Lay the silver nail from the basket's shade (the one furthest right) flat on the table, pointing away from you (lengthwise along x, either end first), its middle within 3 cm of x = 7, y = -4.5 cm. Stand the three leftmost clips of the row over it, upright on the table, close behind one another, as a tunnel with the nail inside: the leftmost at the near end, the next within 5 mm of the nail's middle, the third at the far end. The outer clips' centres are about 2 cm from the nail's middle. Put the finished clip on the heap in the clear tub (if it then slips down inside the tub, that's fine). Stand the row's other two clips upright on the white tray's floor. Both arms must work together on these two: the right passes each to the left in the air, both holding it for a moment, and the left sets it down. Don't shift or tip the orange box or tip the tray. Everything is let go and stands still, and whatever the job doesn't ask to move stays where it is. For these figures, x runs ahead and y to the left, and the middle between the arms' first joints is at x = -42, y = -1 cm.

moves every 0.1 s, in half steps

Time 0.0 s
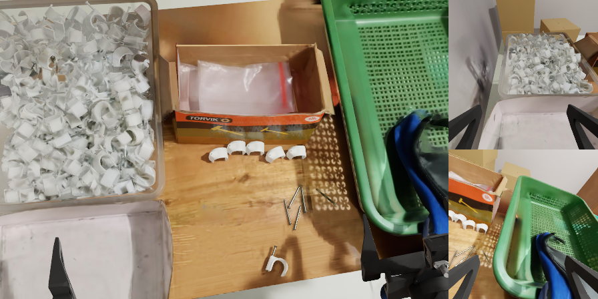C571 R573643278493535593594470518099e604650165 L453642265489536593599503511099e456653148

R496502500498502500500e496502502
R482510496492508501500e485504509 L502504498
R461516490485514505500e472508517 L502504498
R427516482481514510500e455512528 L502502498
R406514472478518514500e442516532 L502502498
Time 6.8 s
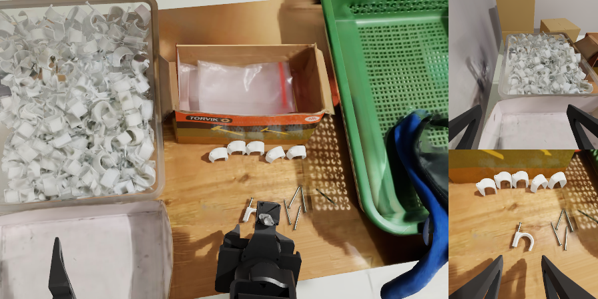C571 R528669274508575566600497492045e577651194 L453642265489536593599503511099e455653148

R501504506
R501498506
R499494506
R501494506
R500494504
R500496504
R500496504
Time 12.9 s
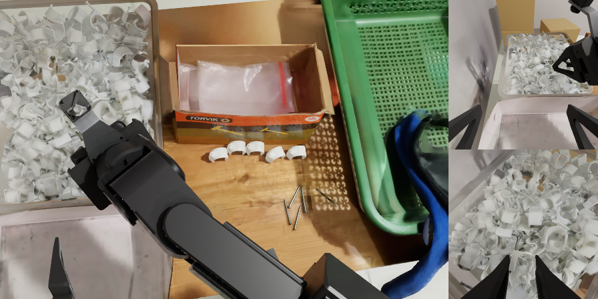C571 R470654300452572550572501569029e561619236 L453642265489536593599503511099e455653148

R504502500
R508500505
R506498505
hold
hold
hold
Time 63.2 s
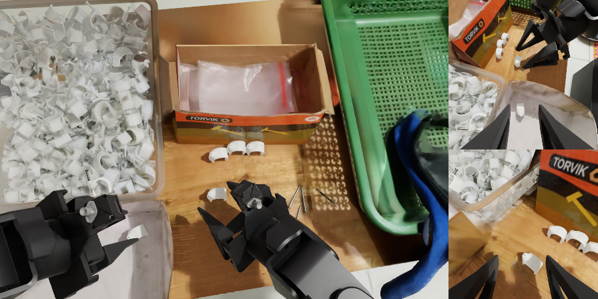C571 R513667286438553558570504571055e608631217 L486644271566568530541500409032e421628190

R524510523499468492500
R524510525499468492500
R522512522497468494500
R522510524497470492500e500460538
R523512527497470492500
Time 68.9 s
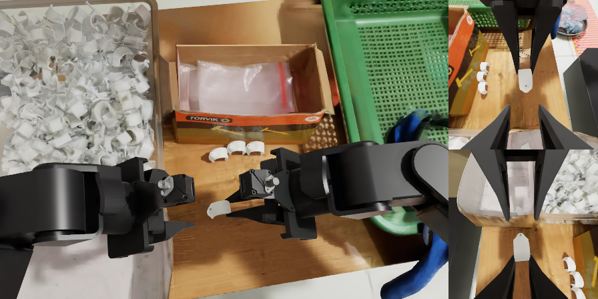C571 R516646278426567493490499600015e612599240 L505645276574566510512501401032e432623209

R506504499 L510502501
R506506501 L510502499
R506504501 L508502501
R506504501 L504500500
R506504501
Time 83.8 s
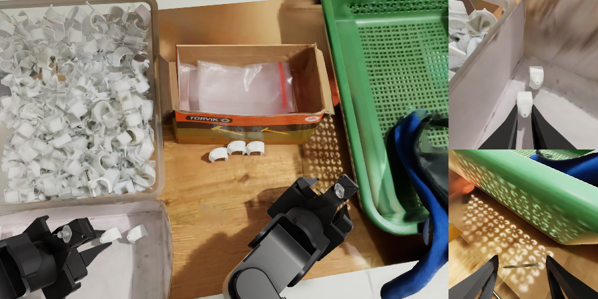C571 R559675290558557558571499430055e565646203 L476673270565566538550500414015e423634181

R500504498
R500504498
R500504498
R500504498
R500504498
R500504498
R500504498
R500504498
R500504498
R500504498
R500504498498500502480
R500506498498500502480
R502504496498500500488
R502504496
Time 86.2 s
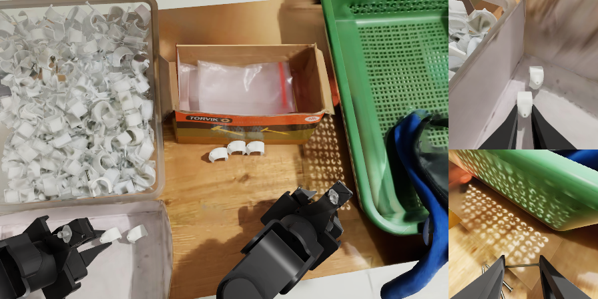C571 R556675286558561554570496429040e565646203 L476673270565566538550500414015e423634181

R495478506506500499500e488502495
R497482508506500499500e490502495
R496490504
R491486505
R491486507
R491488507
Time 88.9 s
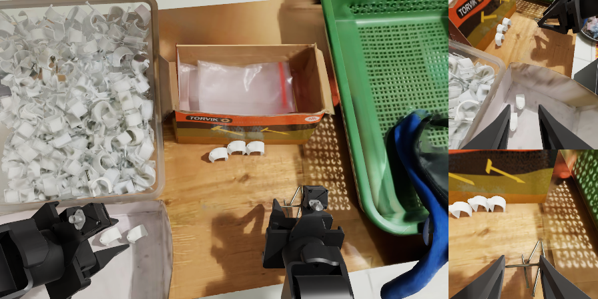C571 R541670285496564577600502504040e595647195 L483652270567568531545497411032e422632186

R499502494498472498500 L521442508508508501500
R491500493498466498500 L517454506506506499500
R494498495500464498500 L512470503504504498500
R494496499500462498500 L506480505
R494492503500464496500 L504486502
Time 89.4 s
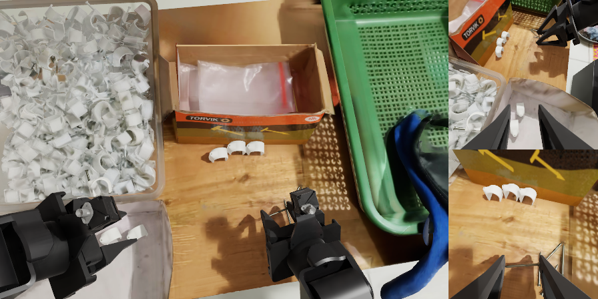C571 R536671283470565570593504536040e606643197 L486646271568567531542499409032e422630189

R494492503500464496500 L502488500
R492496501498464498500 L502488500
R498502502498464496500 L502488502
R502506504499466494500 L502492502
R506514505497468492500 L500494502
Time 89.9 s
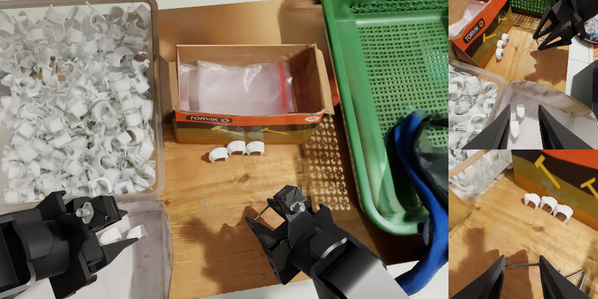C571 R529667281447564555574505567040e614636205 L486645271568566531542500409032e422630190

R506516505495466493500
R505516507495466493500
R509516511497468492500
R507516509497468492500
R507518507497468492500
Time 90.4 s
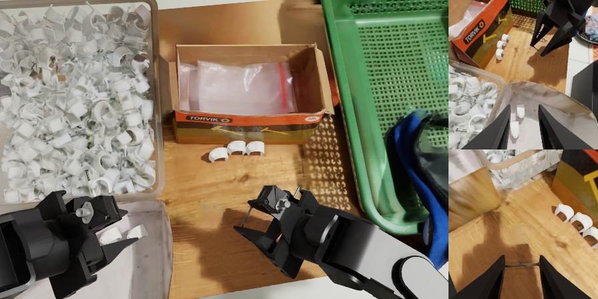C571 R523666278432566532546505589040e616628215 L486645271568566531542500409032e422630190

R507518511495470491500
R509518511495470491500
R505516513497468492500
R501514510497468494500
R495512510495472493500
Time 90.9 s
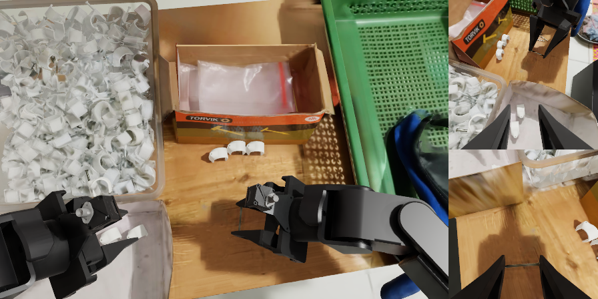C571 R521666277428569507514505599040e613619226 L486645271568566531542500409032e422629190

R499514510494486495500
R503518510496492496500
R506524505496488496500
R503524508498490496500
R505520513
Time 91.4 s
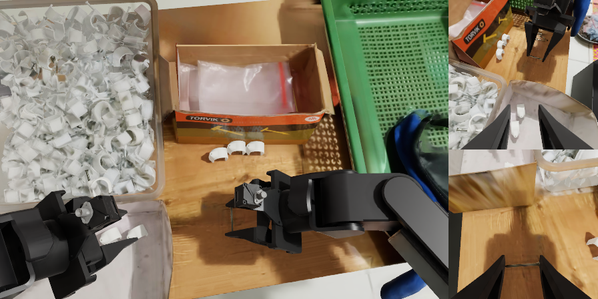C571 R518668277427569498502506600040e608616231 L486645271568566531542500409032e422629190

R509522509
R512522505496502496500
R508516503
R508512505
R508508505
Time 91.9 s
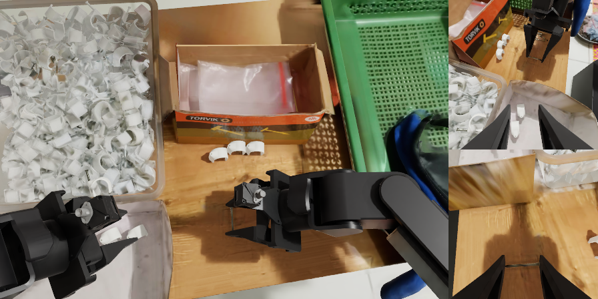C571 R519670278428569497502506600040e607616232 L486645271568566531542500409032e422629190

R508508505
R508508505
R506506505
R504502502
hold
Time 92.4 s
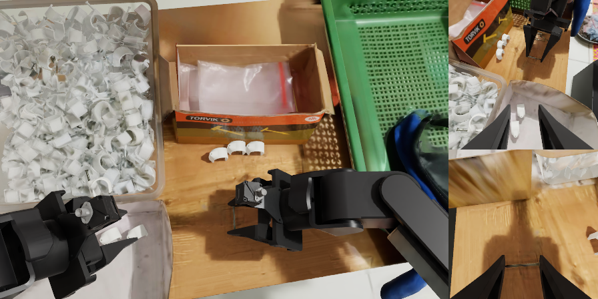C571 R519671278429570497503507600040e607616232 L486645271568566531542500409032e422629190

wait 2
R502508500504498498500
R500516500510494497500
R500518498510494497500
R498514498508494499500
R498512498506496501500
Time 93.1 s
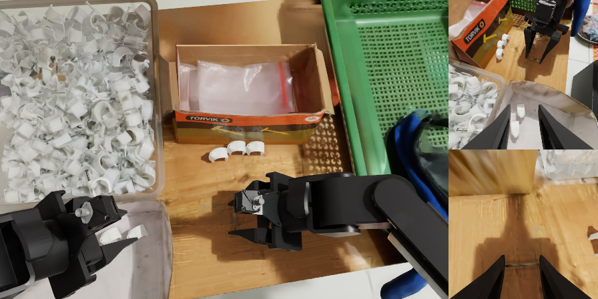C571 R520674279430571500499499600040e607616232 L486645271568566531542500409032e422629190

R498508498504496500500
R498506498
R498504498
hold
hold
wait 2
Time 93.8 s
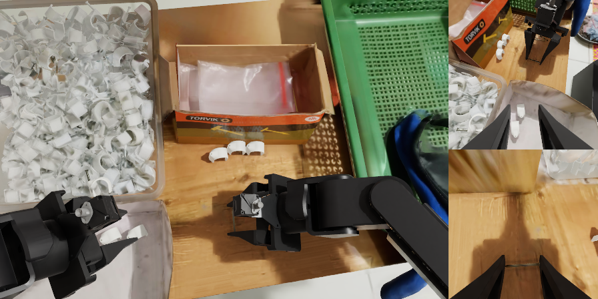C571 R520675278430571500498498600040e607616232 L486645271568566531542500409032e422629190

R500500500500500500515
R500500500500500500515
R500500500500500500511
hold
hold
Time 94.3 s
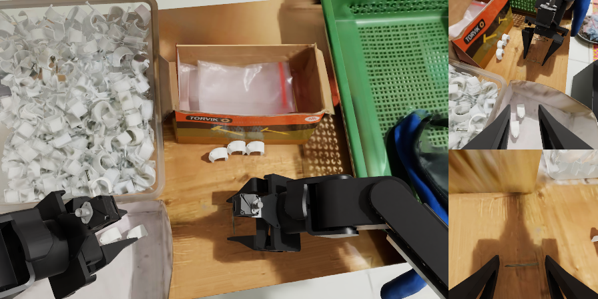C571 R520675278430571500498498600053e607616232 L486645271568566531542500409032e422629190

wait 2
R500494500498502500500
R500486500
R498470500496504504500
R498458500494504503500
R498458502496502504500
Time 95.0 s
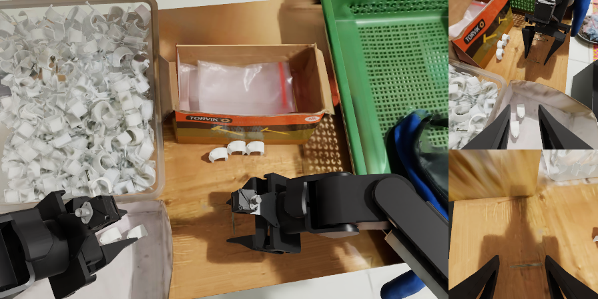C571 R519672277431572497500504600053e607616232 L486645271568566531542500409032e422629190

R502466504
R507478509502506504500
R509484509502512504500
R515488512504524502500
R516494506502532504500
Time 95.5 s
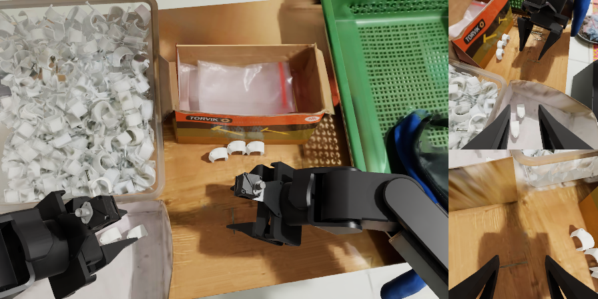C571 R520669282430571508514502599053e609617230 L486645271568566531542500409032e422629190

R514492499501536506493
R514488505504536504493
R512482505506536505495
R511482507506536505500
R512486503504536504500
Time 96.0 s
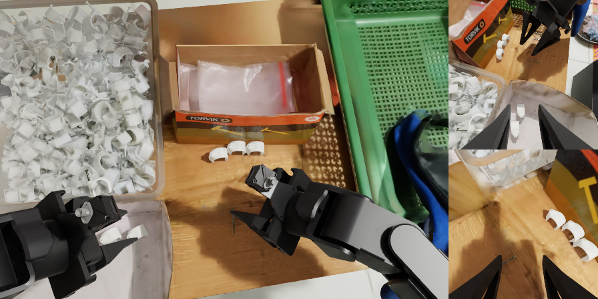C571 R524669286437570534548501588047e612626220 L486645271568566531542500409032e422629190

R512486505504536504500
R507484507505536507500
R500482504505536507500
R496482502503534506500
R496482504503534506500
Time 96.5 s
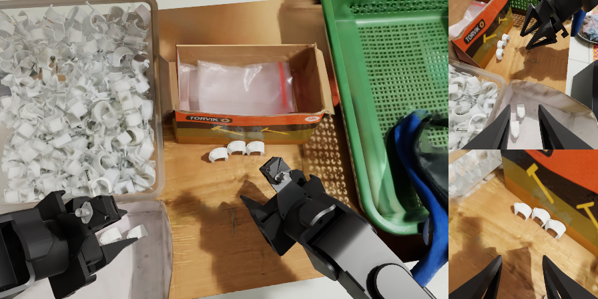C571 R528668290454568556576498565047e609633212 L486645271568566531542500409032e422629190

R501482508506536505500
R501484506504536504500
R500488504504536504500
R501488508504538504500e448532477
R501490506501538506500
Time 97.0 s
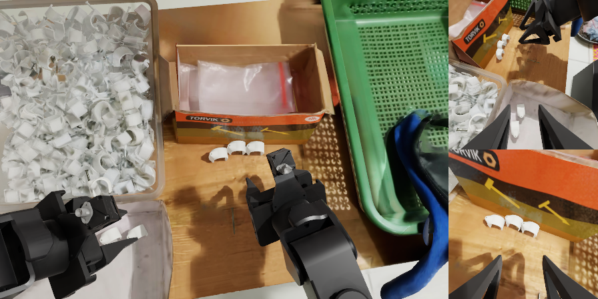C571 R531666294477565572594495535047e599640208 L486645271568566531542500409032e422629190

R503492508501538506500
R511498511502536502500
R513506513500538500500
R511518513498528500500
R503522510498514502500
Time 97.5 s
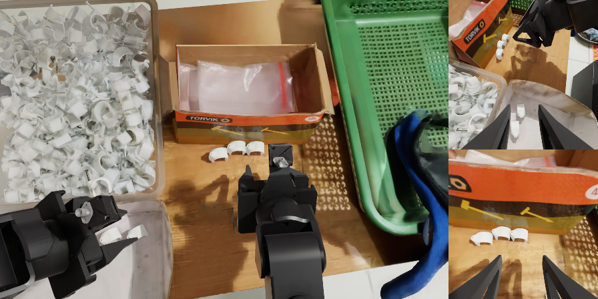C571 R531665297496563577600496508047e586644207 L486645271568566531542500409032e422629190

R513518513498510500500
R514514516498510500500
R507506511500506502500
R503506508
R505510509
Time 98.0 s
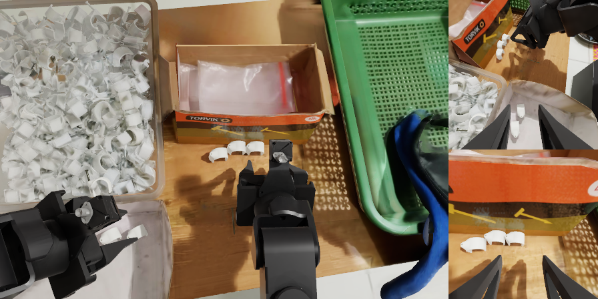C571 R533668299500563578600495504047e584644208 L486645271568566531542500409032e422629190

R507514509
R503508506
R504502504
R504498502
R504498502
R504498502
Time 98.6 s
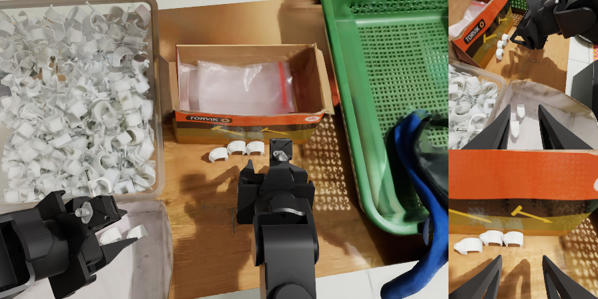C571 R533669300500563577600496503047e584644208 L486645271568566531542500409032e422629190

hold
hold
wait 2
R499508508506498503500
R499514514510494505500
R503522506
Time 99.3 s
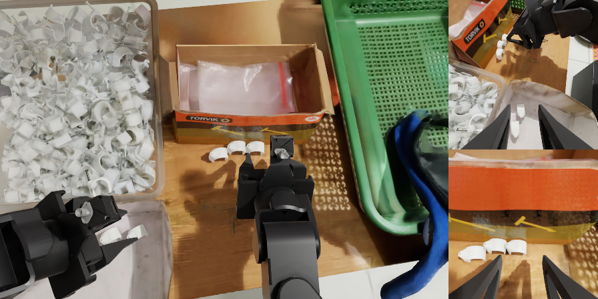C571 R532669303496559580600499506047e584644208 L486645271568566531542500409032e422629190

R508524503504498500500
R506522505506498501500
R508528501502498500500
R506530501
R508528503500498500500
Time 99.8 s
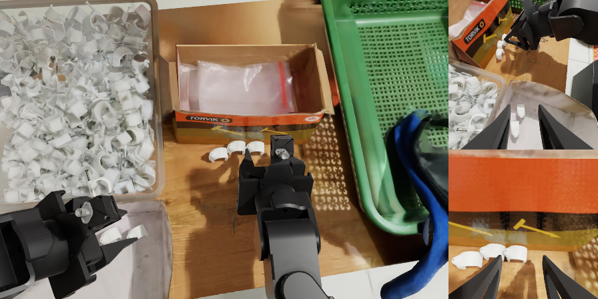C571 R532671305493555583600500508047e584644208 L486645271568566531542500409032e422629190

R506520501
R508516501
R506512503
R506514501
R504508500
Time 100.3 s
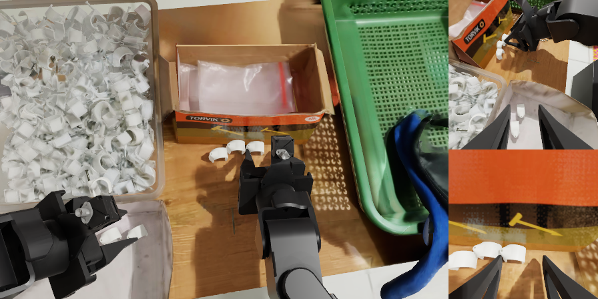C571 R532674306493555583600500509047e584644208 L486645271568566531542500409032e422629190

R502504500
R502504500
R502504500498502498483
R502504500498502498483
R498502500500500500491
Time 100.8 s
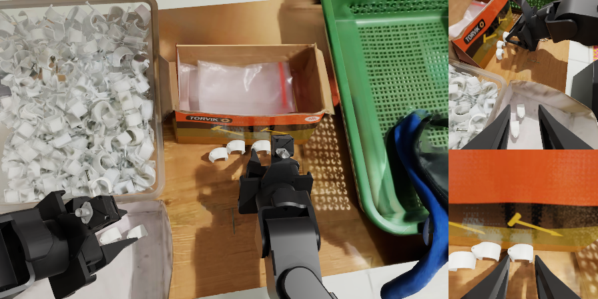C571 R533674306493556583600500508029e584644208 L486645271568566531542500409032e422629190

hold
hold
hold
R500502498500500500508
R500502498500500500508
R500502498500500500505
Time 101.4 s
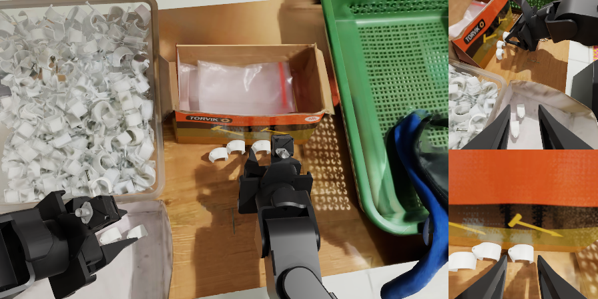C571 R533674306493555583600500508035e584644208 L486645271568566531542500409032e422629190

hold
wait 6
R500502502502498500500
R498502504506498501500
R501506506506498501500
R500508504504498500500
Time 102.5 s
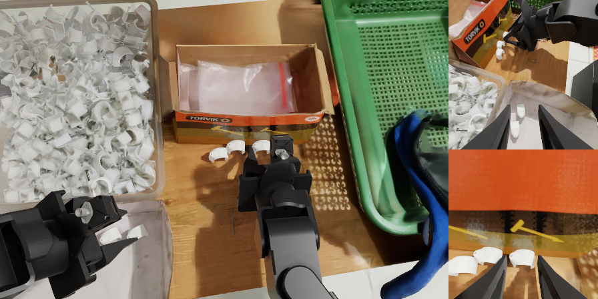C571 R532673307492551585600500510036e584644208 L486645271568566531542500409032e422629190

R502508500
R500506500
hold
R500504498
R500502500500500500483
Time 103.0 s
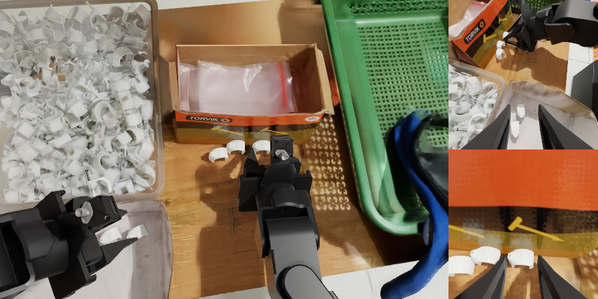C571 R532674307492551585600500510032e584644208 L486645271568566531542500409032e422629190

R498502498500500500483
R498500500500500500490
R500500500500500500492
R500500500500500500492
R502500500500500500492
R502494496
R501490492498500498490
R500476478496502496490
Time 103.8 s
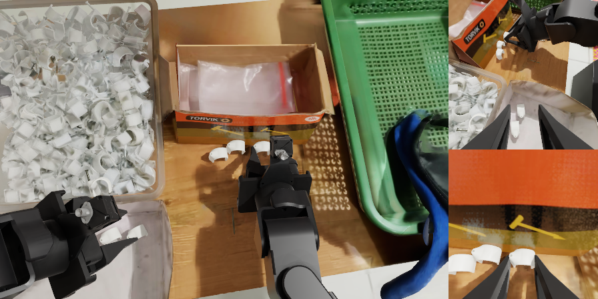C571 R533674306493554584600499508027e584644207 L486645271568566531542500409032e422629190

R501466468496504496490
R479454454502498500490
R469448451508494501490
R463460446510492503490
R465476448508492505490
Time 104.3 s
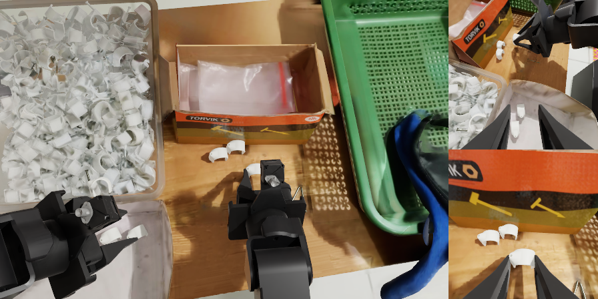C571 R528669295493554584600499509027e584647202 L486645271568566531542500409032e422629190

R469482455506492505490
R477480471506494503490
R480482478508496503490
R482484480508496503490
R478490476504496502490
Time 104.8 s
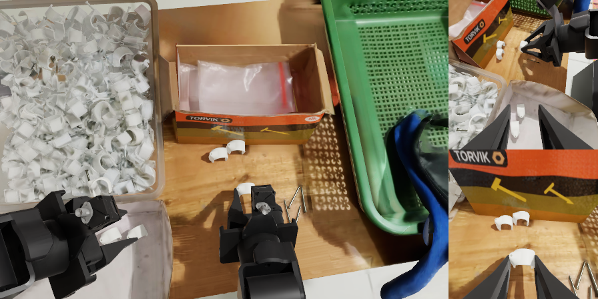C571 R525669288490552585599499512027e584649197 L486645271568566531542500409032e422629190

R478488480504496502490
R479484486506496503490
R481484486506496503490
R485486488
R485486488
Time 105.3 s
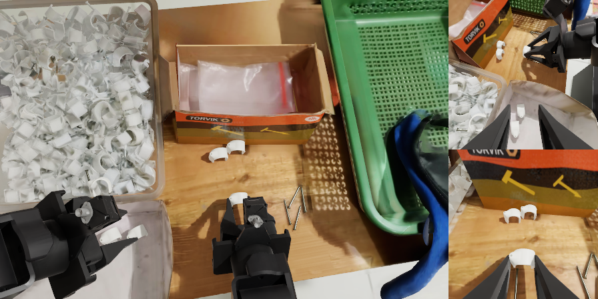C571 R522669285489552585599500513027e583650195 L486645271568566531542500409032e422629190

R485486488504498502490
R485488490504496502490
R488486495
R492484497
R494484499
R494484499
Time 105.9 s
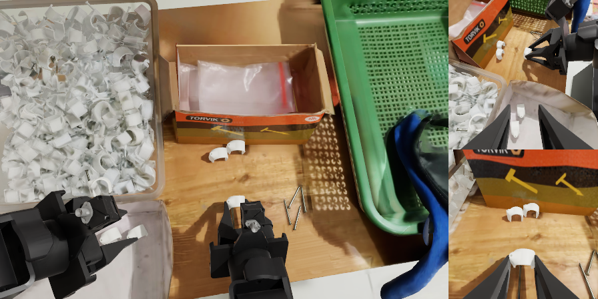C571 R521669284488551585599500514027e583650194 L486645271568566531542500409032e422629190

R494486499
R496488500
R498494500
R500496500
hold
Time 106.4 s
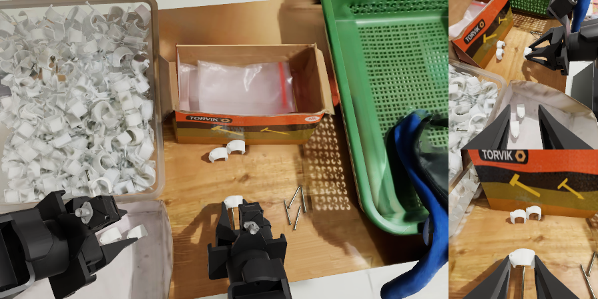C571 R520668284487550585599501515027e583650194 L486645271568566531542500409032e422629190

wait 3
R500506502
R500516500
R502528500496498498490
R504536498492498497490
R508540501492500497490
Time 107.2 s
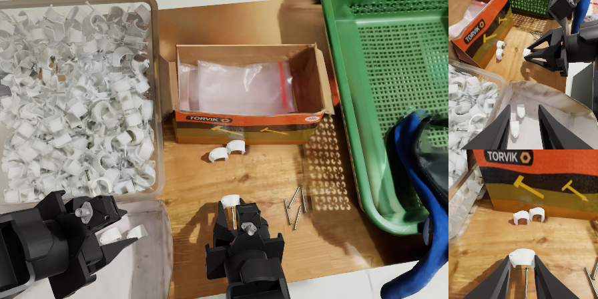C571 R519668284485549586599501517027e583650194 L486645271568566531542500409032e422629190

R508536501494500497490
R508532501496500496490
R506530501496502496490
R508526499494502497490
R508522499494502497490
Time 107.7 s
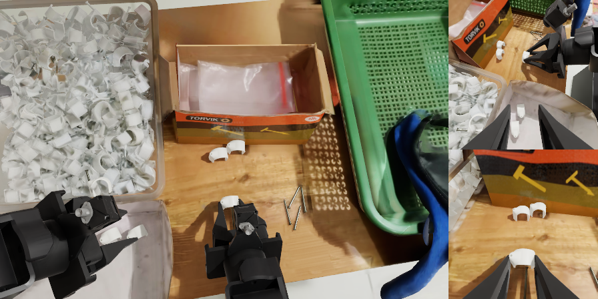C571 R519671284485550586598500517027e583650194 L486645271568566531542500409032e422629190

R508518499
R506516499
R506516501496502498520
R506516501496502498520
R506514501498500500515
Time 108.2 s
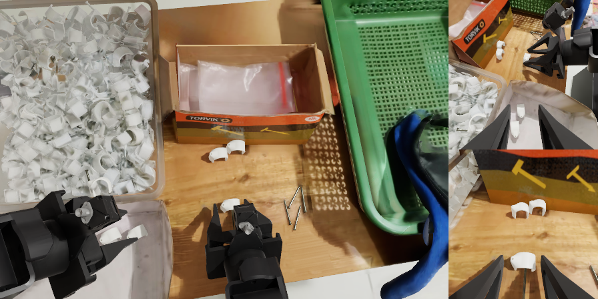C571 R519673284485551585599500517044e583650194 L486645271568566531542500409032e422629190

R502508500
R504504498
R504504498
hold
R502492500
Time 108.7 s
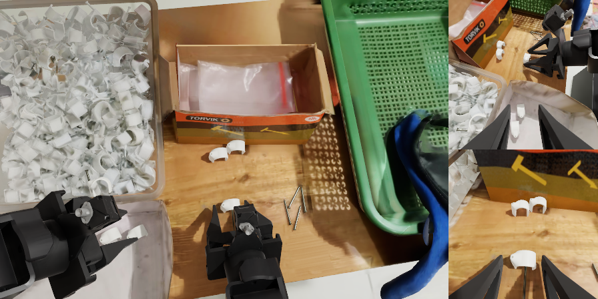C571 R520674284485551585599500517045e583650194 L486645271568566531542500409032e422629190

R500484500500502500500
R498464498504504502500
R496446498506504505500
R490444497506500505500
R490452499508498505500
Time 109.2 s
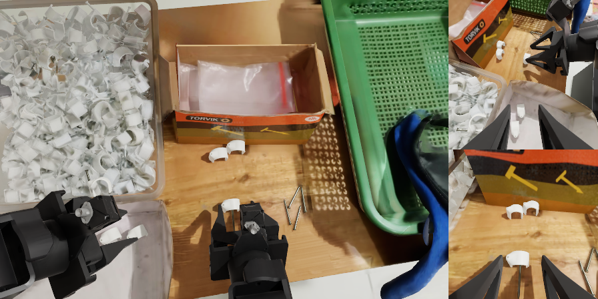C571 R521669283489552584599500513045e583650195 L486645271568566531542500409032e422629190

R493464509502502502500
R492468517498504502500
R490458539492508501500
R491456551484512498500
R494464554482516498478
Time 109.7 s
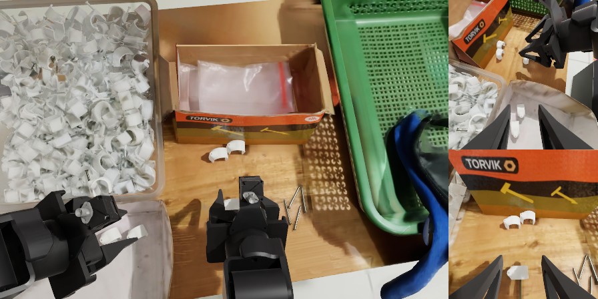C571 R521664289496562579600500506040e579647202 L486645271568566531542500409032e422629190

R501482546478520496478
R503502532476520496487e472468561
R499508530480516498500e476466556
R498502522490506497500
R495508512494502499500
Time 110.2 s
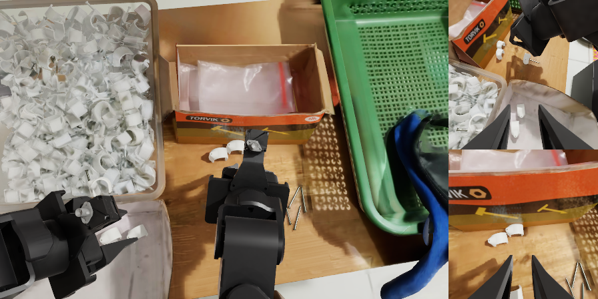C571 R524664296508573568600497492022e573641214 L486645271568566531542500409032e422629190

R491512507496502502500
R491512509
R493506511498502500500
R495500512e500486522
R493498513e502486522
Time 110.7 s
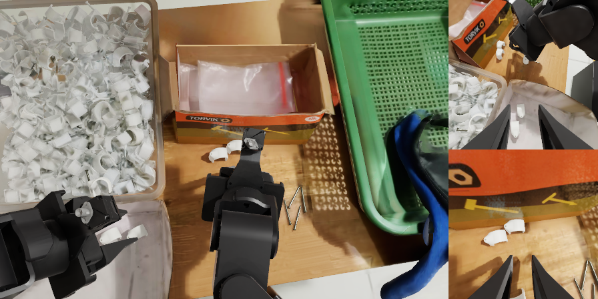C571 R523668296508576565599498490022e572640215 L486645271568566531542500409032e422629190

R495498514
R503504508
R504502504
R502498504
R502496504
R502496504
R502496504
R502496504
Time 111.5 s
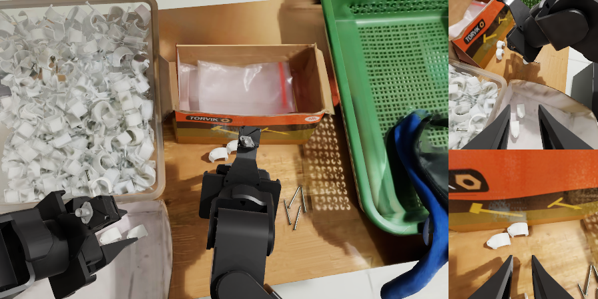C571 R523669298509575565599497490022e571639216 L486645271568566531542500409032e422629190

R502498504
hold
hold
hold
R501508506500498502500
R503516512
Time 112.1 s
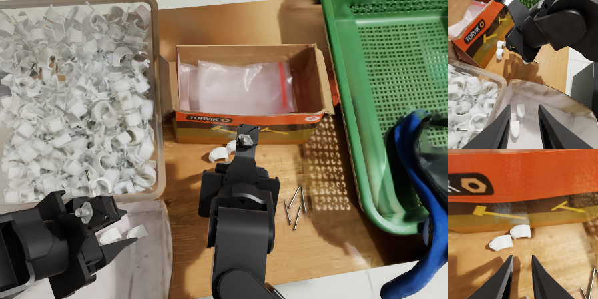C571 R522669298507575566600498492022e572639216 L486645271568566531542500409032e422629190

R509514511
R507512511500500502500
R503508510
R507510511500500502500e509494509
R505508507e509492511
